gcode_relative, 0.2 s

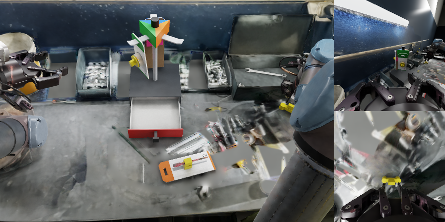R 619 -503 59, 20 -15 -97, 61 79 0, 40. L 588 276 283, 70 -62 -35, -67 -75 0, 87. Camera 5 3 847, 59 -4 -81, -3 -100 3

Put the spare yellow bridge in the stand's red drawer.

T2 G91 G1 X0.3 Y-1.1 Z-0.2 A0.0 B0.0 C0.0 S87.6
